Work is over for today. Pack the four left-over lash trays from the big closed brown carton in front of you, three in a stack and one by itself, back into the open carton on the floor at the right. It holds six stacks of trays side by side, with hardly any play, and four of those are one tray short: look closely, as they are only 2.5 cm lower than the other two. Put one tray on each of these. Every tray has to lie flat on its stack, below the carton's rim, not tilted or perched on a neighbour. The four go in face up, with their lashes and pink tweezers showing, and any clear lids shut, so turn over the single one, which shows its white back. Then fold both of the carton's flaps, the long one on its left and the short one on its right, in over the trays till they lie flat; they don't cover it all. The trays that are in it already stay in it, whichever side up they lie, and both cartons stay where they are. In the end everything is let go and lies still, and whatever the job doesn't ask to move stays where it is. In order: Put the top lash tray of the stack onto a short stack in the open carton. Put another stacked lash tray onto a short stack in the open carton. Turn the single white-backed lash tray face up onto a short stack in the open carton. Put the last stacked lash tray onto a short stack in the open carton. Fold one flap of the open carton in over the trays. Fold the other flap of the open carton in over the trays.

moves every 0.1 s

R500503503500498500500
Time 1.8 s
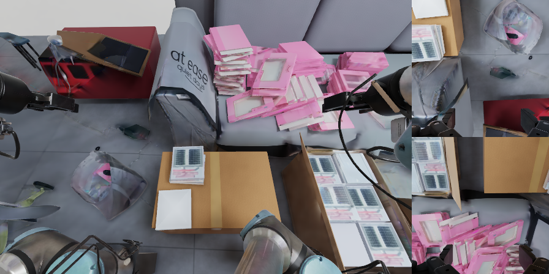C558 R583592327502587549400500503087 L401592331501587550400498505087

R500512512499494499500
R499527527497487498500
R495547544495479497500
R487570560493470496500
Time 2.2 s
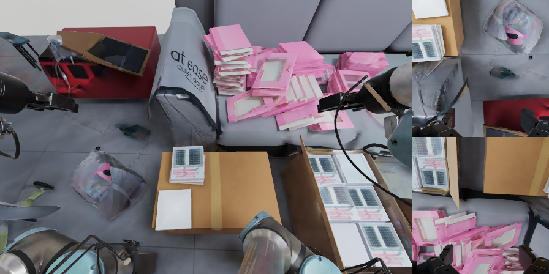C558 R583597333498588548400501494087 L401592331501587550400498505087

R473595572491462494500
R474580559493468495500
R458599562492463494500
R440618560491458493500
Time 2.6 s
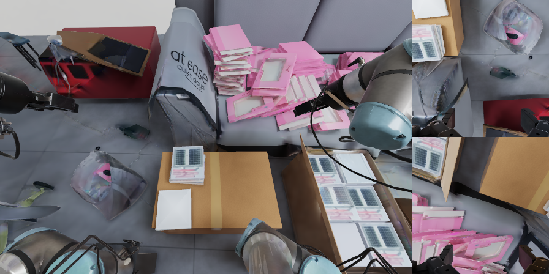C558 R577618348490591540406504466087 L401592331501587550400498505087

R447598547493466495500
R428619543492459494500
R443590528495470495500
R423611521494463494500
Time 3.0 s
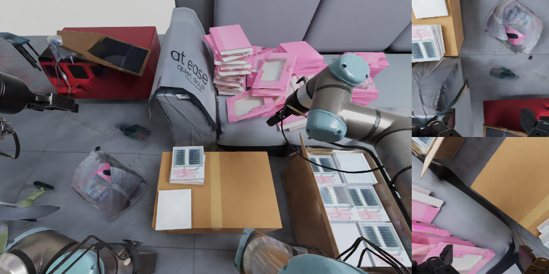C558 R562644359483594530421505438087 L401592331501587550400498505087

R439585512495472496500
R419609504494464495500
R437584499496472496500
R420606488495465495500
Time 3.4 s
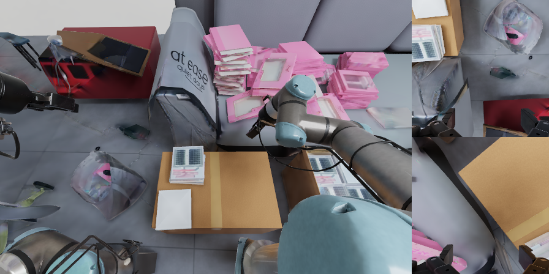C558 R545667362480596521441505420087 L401592331501587550400498505087

R438581487496473496500
R424599474495467495500
R417608459495463494500
R432588464496470495500
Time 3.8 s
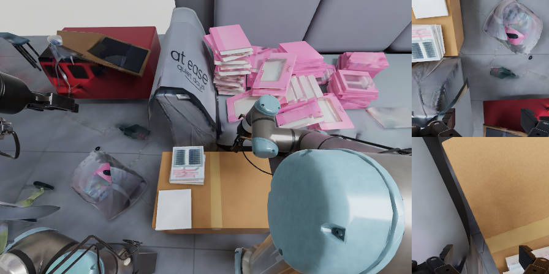C558 R528690356480597512464504407087 L401592331501587550400498505087

R431592453496468495500
R437585449496470496500
R444578448496472496500
R456562455497477497500
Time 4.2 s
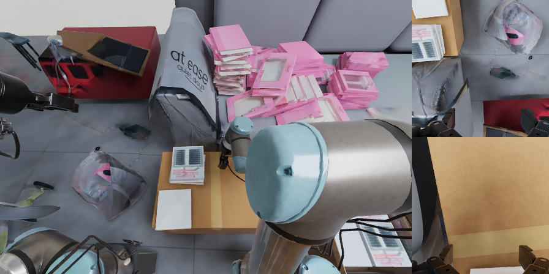C558 R512710345481598503488501401087 L401592331501587550400498505087

R471542468498484498500
R483525480499491499500
R492513489499495499500
R496507495
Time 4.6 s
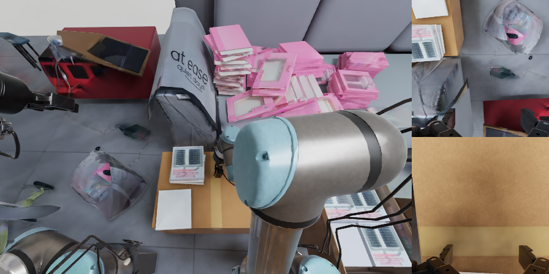C558 R507718339482598500499500400087 L401592331501587550400498505087

R498503497
R499502499
hold
hold
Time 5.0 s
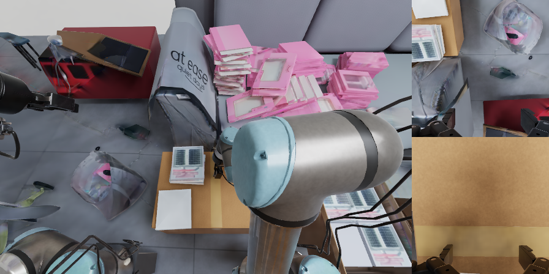C558 R507719339483599500500500400087 L401592331501587550400498505087

L501503501499499499500
L505513502495498498500
L511528504488495495500
L517547506480490491500
L523566506471485487500
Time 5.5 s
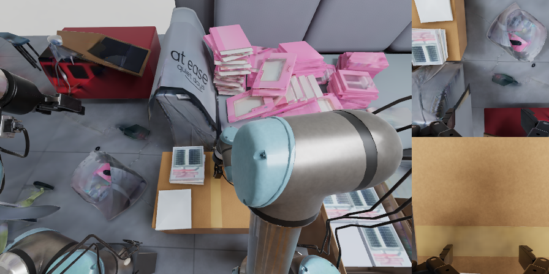C558 R507719339483599500500500400087 L404598331502591542400502501087

L528582505463479484500
L532595501455472481500
L535605496448465480500
L537611491441458479500
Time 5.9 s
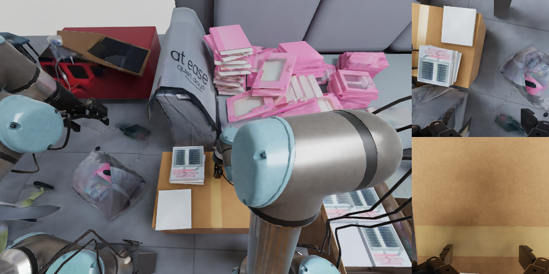C558 R507719339483599500500499400087 L411620332511599510403513478087

L538612487436451479500
L538610484430445480500
L537605484426440482500
L536598487422436485500
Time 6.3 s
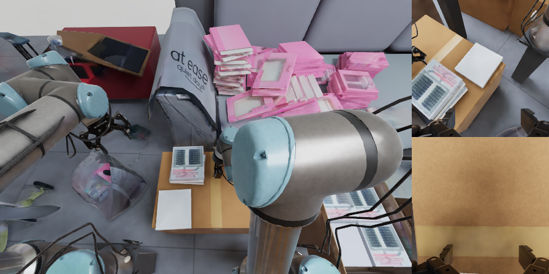C558 R507719339483599500499500400087 L420647329534587465425503434087

L533592493419434488500
L529587500418434491500
L524584508417436493500
L517583515417438495500
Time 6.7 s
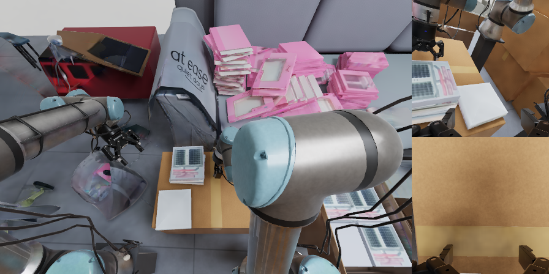C558 R507719339483599500499500400087 L428668327567550445466455418087

L511582521419442496500
L504582523423447497500
L499580524428452497500
L495577521435459498500
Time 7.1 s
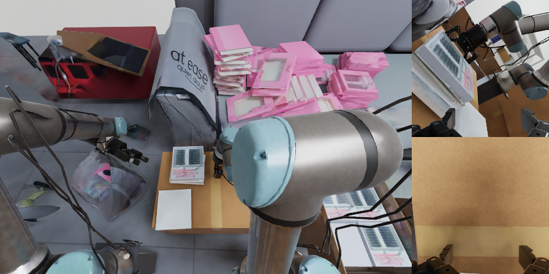C558 R507719339483599500499500400087 L430687332591515461495411454087

L493570518444465498500
L492559514455473498500
L493544509467480498500
L495529506479487499500
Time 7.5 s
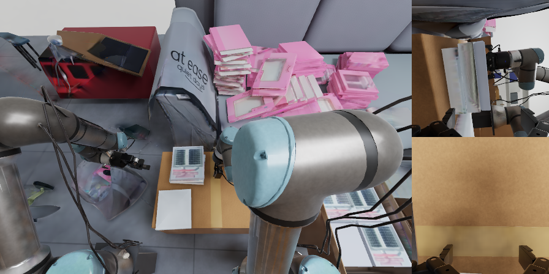C558 R507719339483599500499500400087 L428702336598502481500400492087

L497517503488493499500
L498509502493496500500
L499505501497498500500
L499503500
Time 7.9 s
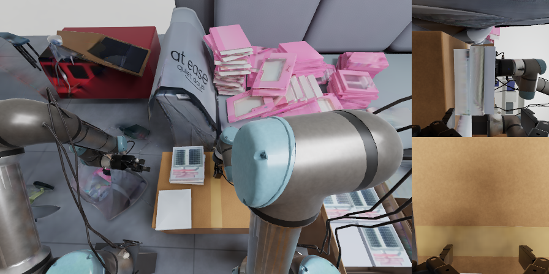C558 R507719339483599500499500400087 L428705337599500485500400499087

hold
hold
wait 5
R495502499 L501499499
R489504498 L503499497
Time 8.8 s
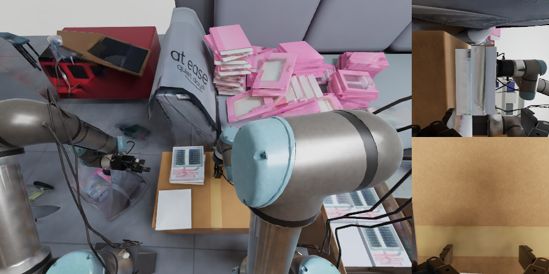C558 R506719339483599500499500400087 L427705336599500486500400500087

R484506497 L504499496
R480508497 L505498495
R479507497 L504498496
R478507497 L502498498
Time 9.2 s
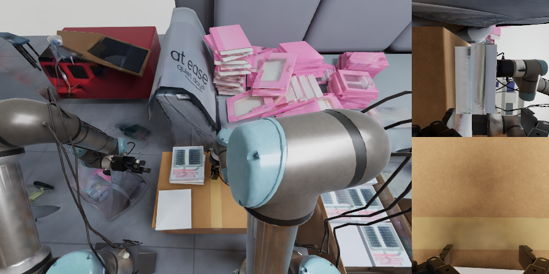C558 R502720338483599500499499400087 L428705335599500486500400500087

R477505498 L501499499
R477504499
R477503499
R477502500
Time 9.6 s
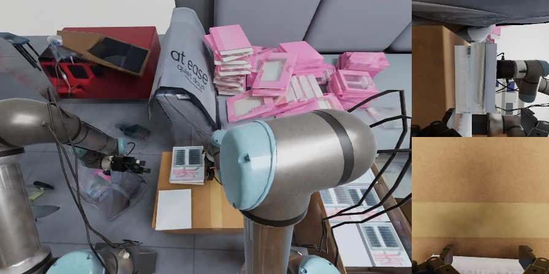C558 R497721337483599500499500400087 L429705335599500486500400500087

R477501500
R476501500
R476500500
R476500500
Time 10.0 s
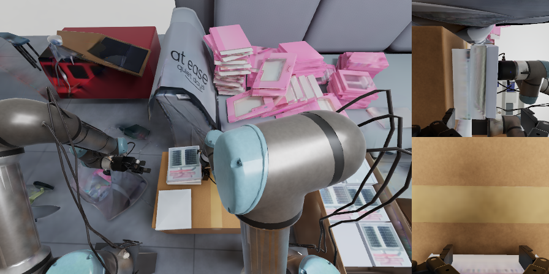C558 R491722338483599500499500400087 L429705335599500486500400500087

R476500500
R476500500
R476501500
R476501500
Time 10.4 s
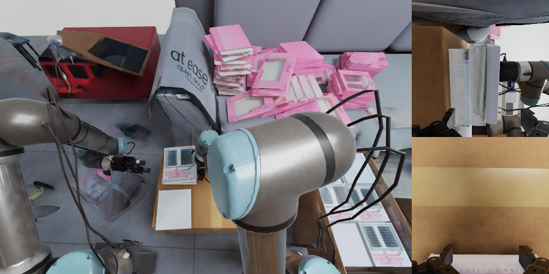C558 R486722338483599500499500400087 L429705335599500486500400500087

R476501500
R476500500
R476500500
R477500500
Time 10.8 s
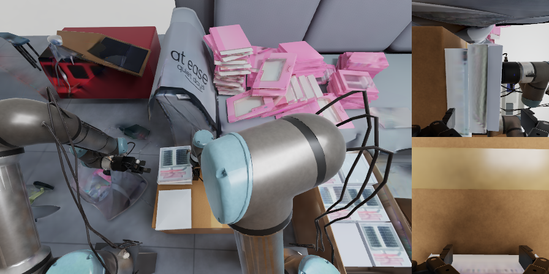C558 R480722338483599500499500400087 L429705335599500486500400500087

R477500500
R477500500
R476500500
R476500500
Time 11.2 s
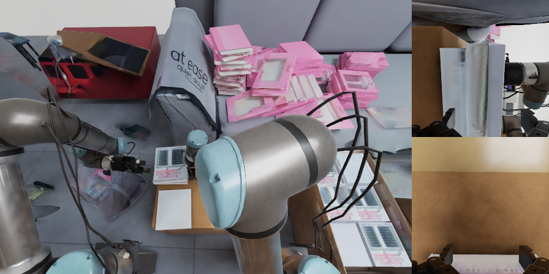C558 R475721338483599500499500400087 L429705335599500486500400500087

R481501500
R487501500
R494495500
R499489500
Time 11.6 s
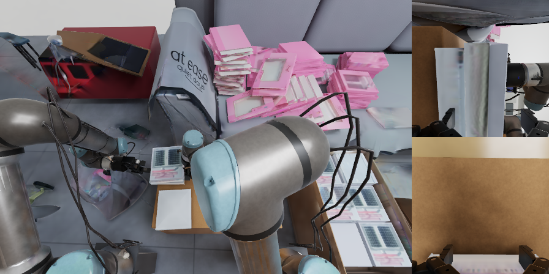C558 R471721338483599500499500400087 L429705335599500486500400500087

R502483500
R504478500
R504478500
R504479500
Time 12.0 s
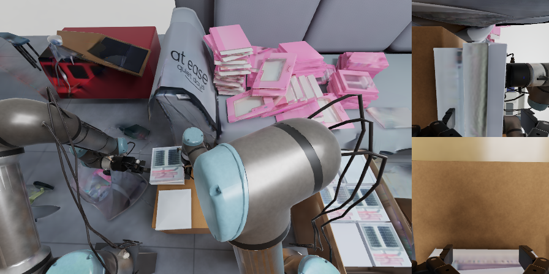C558 R472717338483599500499500400087 L429705335599500486500400500087

R497484500
R491488500
R486493500
R481495500
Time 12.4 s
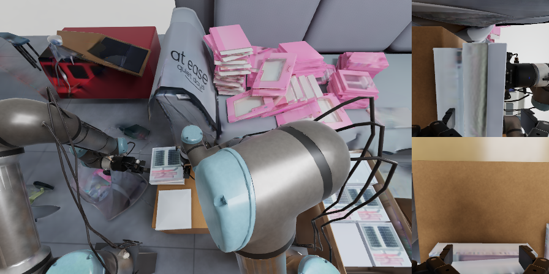C558 R470714338483599500499499400087 L429705335599500486500400500087

R479497500
R478499500
R477500500
R477500500
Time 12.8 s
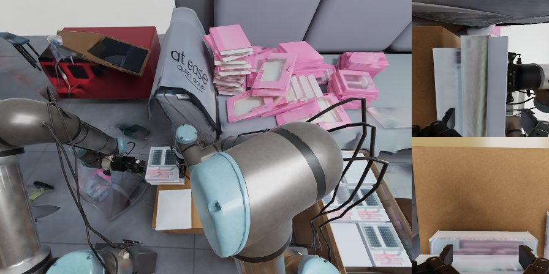C558 R465713338483599500499500400087 L429705335599500486500400500087

R477500500
R477500500
R483501500 L495499502500498500500
R488501500 L489499503500496500500
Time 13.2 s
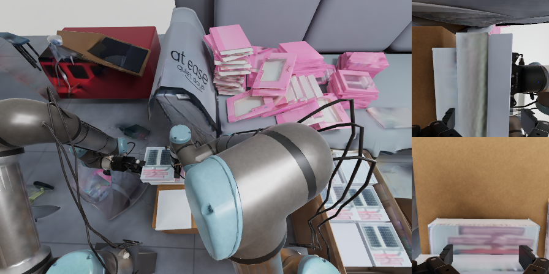C558 R460713338483599500499500400087 L428705335599500486500400500087

R495495500 L483499505500494500500
R499489500 L479499506500492500500
R502484500 L478499506500491500500
R504478501 L477499507500491500500
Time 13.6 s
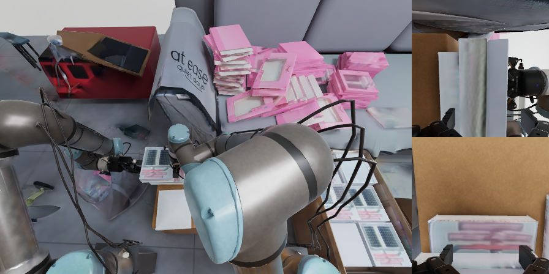C558 R459712337483599499499499400087 L424705336600500492500400500087

R503478501 L479498506500491500464
R503478501 L481496505500492500464
R496484501 L486493504500494500464
R491488501 L491491503500496500490
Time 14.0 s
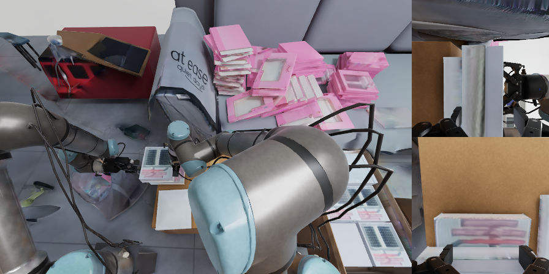C558 R460707337483599499499499400087 L419705338600500498500400500064

R490493501 L494492501500498500479
R487495500 L497492501500499500495
R486497500 L498492500
R485499500 L499492500
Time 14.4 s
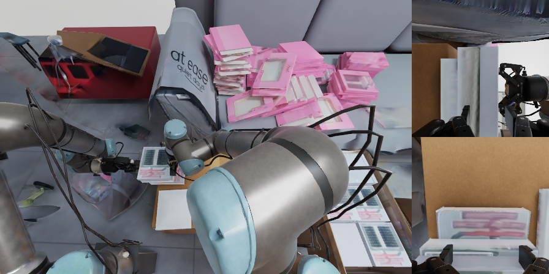C558 R457705338483599500499500400087 L418703338600500500500400500051

R486500500 L500493500
R486500500 L500495500
R487500500 L500496500
R488501500 L500497500
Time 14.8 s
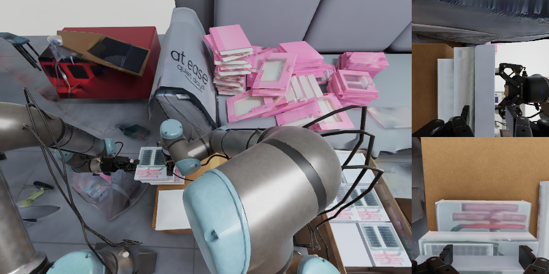C558 R453705338483599500499500400087 L418702338600500500500400500052

R491501500 L500498500
R494501500
R496501500
R499499500
